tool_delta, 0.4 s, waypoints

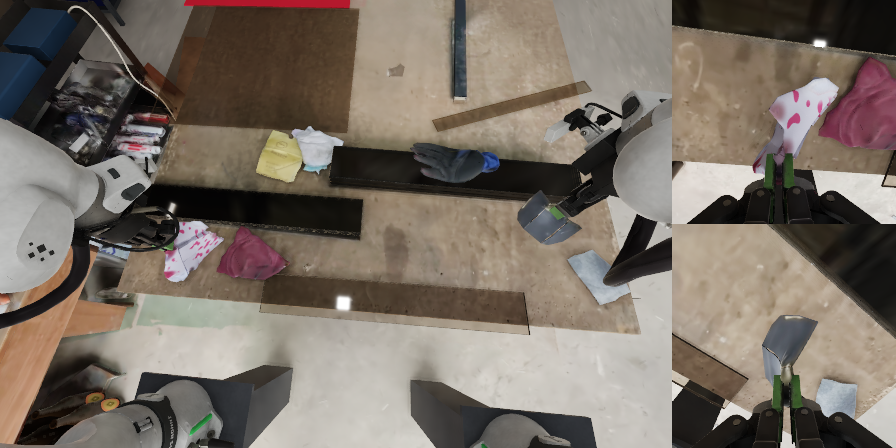R 392 501 213, 0 100 -1, 84 1 55, 9. L -369 551 172, 1 100 -1, 100 -1 6, 9. Camera 675, -4 93 36, 100 4 0

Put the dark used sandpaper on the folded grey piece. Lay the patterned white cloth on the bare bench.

R416511528499501521491 L511428560500500501492
